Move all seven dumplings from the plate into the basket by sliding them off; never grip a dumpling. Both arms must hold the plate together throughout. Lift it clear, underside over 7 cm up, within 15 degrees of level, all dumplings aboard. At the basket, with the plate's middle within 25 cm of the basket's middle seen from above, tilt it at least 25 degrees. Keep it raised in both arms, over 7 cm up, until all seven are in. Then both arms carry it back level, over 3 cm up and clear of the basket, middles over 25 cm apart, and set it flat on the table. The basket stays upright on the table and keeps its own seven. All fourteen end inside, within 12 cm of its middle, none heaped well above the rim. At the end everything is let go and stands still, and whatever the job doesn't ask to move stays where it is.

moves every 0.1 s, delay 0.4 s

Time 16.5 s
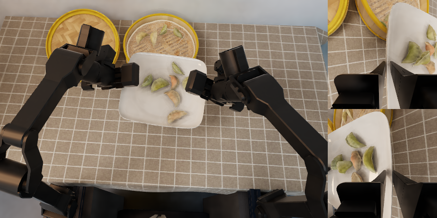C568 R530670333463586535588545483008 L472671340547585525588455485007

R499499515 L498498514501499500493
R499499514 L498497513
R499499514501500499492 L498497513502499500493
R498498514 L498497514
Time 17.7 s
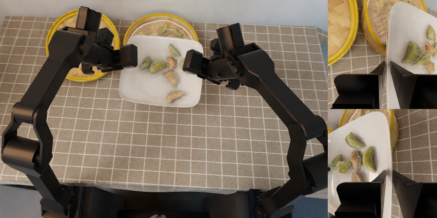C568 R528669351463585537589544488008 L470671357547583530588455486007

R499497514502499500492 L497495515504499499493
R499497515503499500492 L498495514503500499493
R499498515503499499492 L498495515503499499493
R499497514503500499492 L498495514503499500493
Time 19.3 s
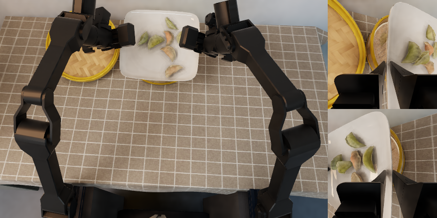C568 R527667373463579549590543499008 L468669377549575544587454482007

R499495515505499499492 L498493514506499499493
R500495515505499499492 L498493514506499499493
R499497509504499499492 L498494509504499500493
R500497509504500499492 L498494510504499500493
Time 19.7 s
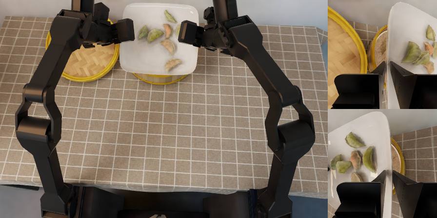C568 R526665379464576554591541502008 L468669382549572549587454480007

R499496512504500499492 L497494512505499499493
R499495514505499499492 L498492514507499499493
R499494515506499499492 L498493514507499499493
R499495514506499499492 L497494514506499499493
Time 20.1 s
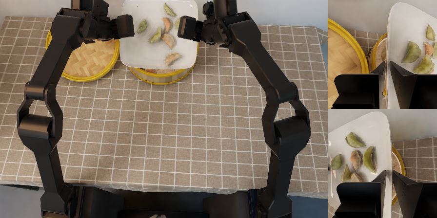C568 R526664384464573558591540506008 L467668387549568554586455479007

R499495514505499499492 L497493514506499499493
R499495514505499499492 L498492514507499499493
R500495510504500499492 L498493510505499499493
R500495506506500500492 L499490507507499499493
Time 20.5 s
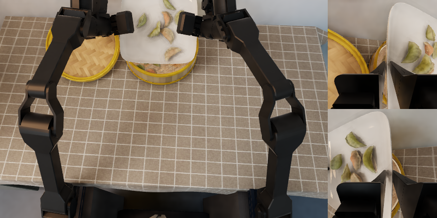C568 R525663390464569563592538510008 L467667393549563560586455476007

R500492505509499500492 L499488506510499500493
R502491506510500499492 L499488506511499500493
R501491506510500499492 L499487506511499499493
R500493504508499500492 L498489506509499499493
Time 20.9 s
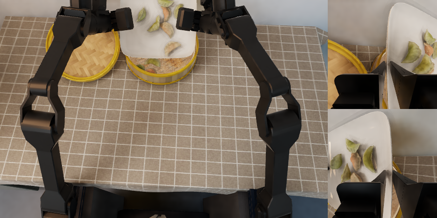C568 R525662394465566566592536513008 L466667396550559563586456474007

R501495504507500500492 L499490505508499500493
R500495504506500500492 L499490504507499500493
R500494504506500500492 L498489505508499500493
R500494502506500500492 L499491504508500500493
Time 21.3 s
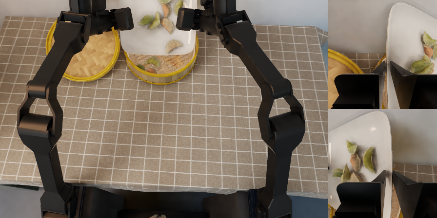C568 R525660396464557574592534518008 L467664399550550571586459469007

R500495501507499499492 L499491502507500500493
R501495500507500499492 L499490501507499499494
R501495500506500500492 L499491500507499499493
R501495500507500500492 L499489501509499500493
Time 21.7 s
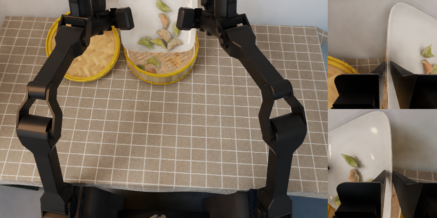C568 R525658398464551578592532521008 L467663401549544575586461466007

R500494500510499500492 L499488501511499501493
R500493500512499501492 L499485500514499501494
R500491500514500501492 L499483500516499501494
R500491499516500501492 L499483500517499501493
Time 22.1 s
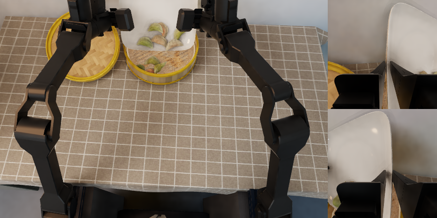C568 R525657398464544582592529525008 L467661401549537579586464463007

R501489499518500501492 L499482500518499501493
R500491499518499501492 L498481499519499501494
R500491499519499501492 L499482499520499501493
R500492499519500501492 L499484499520499501494
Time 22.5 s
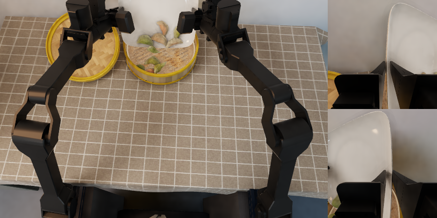C568 R525654398463526589592525531008 L467657402548521585586473457007

R500494499518500500492 L499485499520500501493
R500495499518500500492 L499487499519500500493
R500496499518500499492 L499490499519500499493
R500498498516500499492 L499492498518499499494
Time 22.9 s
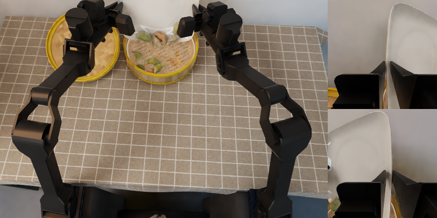C568 R525652398462505593591518536008 L467653402548502588587485453007

R501497498515500499492 L499493498517499499493
R501500497510500500492 L499494496512500499494
R500500495507500500492 L499495495507500499494
R499500495504500500493 L499495495505500500494
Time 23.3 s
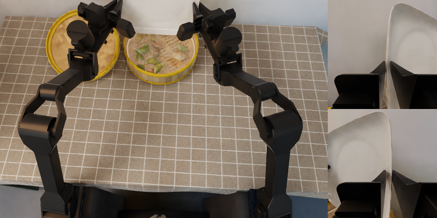C568 R526650398462482591591508540008 L467650403548480585587497450007

R499500495504500499493 L499496495505499500494
R500500495504500499493 L499496495505499500494
R500501496503500500493 L500496495504500499494
R499501498 L499495498503500499494
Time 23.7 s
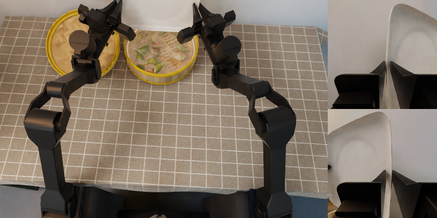C568 R525650397462469587591501541008 L467650402548467581587503450007

L500496499
L499495500
L500495499
L500495499
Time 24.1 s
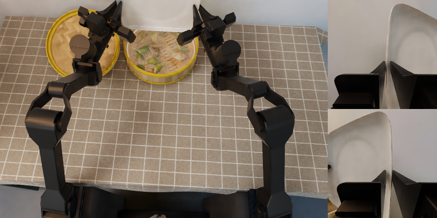C568 R525650395462466586591500541008 L467650401548464580587505451007

L500495499
L500495499
L500495499
L499496500
L500496499
L500498499
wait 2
R500495500497500500493 L499494500497500500494
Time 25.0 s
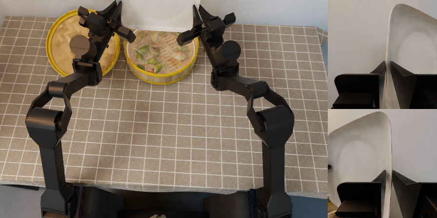C568 R525650395462465586591499541008 L466649401548463580587506451007

R500488500494500500493 L500487500494500500494
R500486500492500500493 L500484500492500501494
R500491500495500500493 L500490500495500501494
R501498499490500500493 L500498499490500500494
R500503497484500501493 L500503497484500500494
R501505495480500501493 L501505495480501500494
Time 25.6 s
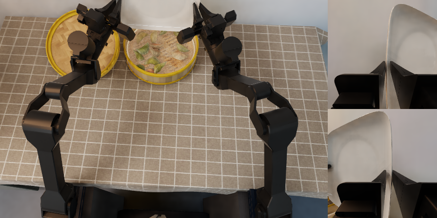C568 R525647395462470587591502541008 L466646401548468582587503451007

R500506493480500501493 L500506494480501501494
R500507493481500501493 L501508493481501501494
R500508493481500501493 L500510494481500501494
R501509493481500501493 L501511493480500501494
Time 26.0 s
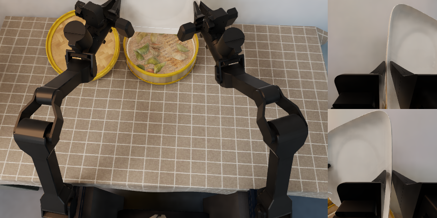C568 R525646394462488592591511539008 L466645399548485587587494451007

R500509492481500501493 L501511493480500500494
R500511492481500501493 L501512493481500500494
R501512492481501501493 L500514493481501501494
R501512492481500501493 L501514492480501501494
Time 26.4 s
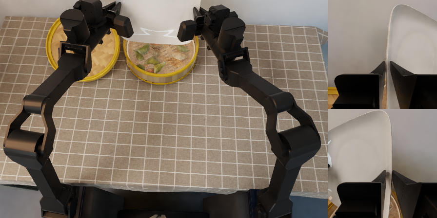C568 R525649391462513592591522534007 L466648396548510587587482454007

R500511491481500501493 L500513491480500501494
R500506494489500500493 L501509495488500500494
R501505494490500500493 L501509494490501500494
R502508492488500501493 L500511493488501501494
